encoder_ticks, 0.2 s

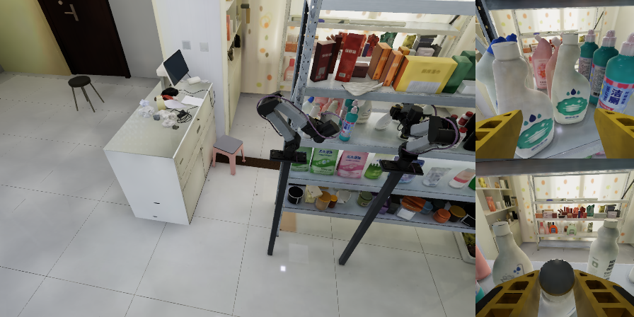R joints -2 53 6 46 -6 0, 312 -304 195, 100 7 -1, 7 -100 -1, 30. L joints -99 48 16 -9 -82 -40, 137 131 177, 96 -26 -9, -26 -97 -2, 72. Camera -1119 448 1031, 72 10 -69, 14 -99 0
2027,2653,2121,2573,1981,2051,30,921,2593,2228,1943,1110,1594,72

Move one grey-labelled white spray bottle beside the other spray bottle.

2014,2593,2101,2472,1975,2033,27,921,2593,2228,1943,1110,1594,73
